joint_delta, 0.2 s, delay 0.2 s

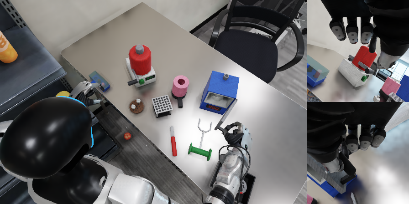R joints 0 -61 -10 17 14 -5 5, 300 -374 107, 58 65 -50, -75 67 -1, 16, tips 14 -88 135, 13 -118 133, 15 -88 86, 26 -92 78, 38 -100 70. L joints -8 79 -24 -40 -6 18 39, 287 101 139, 32 -79 -52, 92 12 38, 31, tips 5 82 131, 5 130 131, 11 95 81, 26 99 78, 41 102 69. Camera 1 -184 781, 43 13 -89, 28 -96 0

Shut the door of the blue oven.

R521514512302511695413493i500500500l500500500 L500500500500500500500503t500500500i500499500
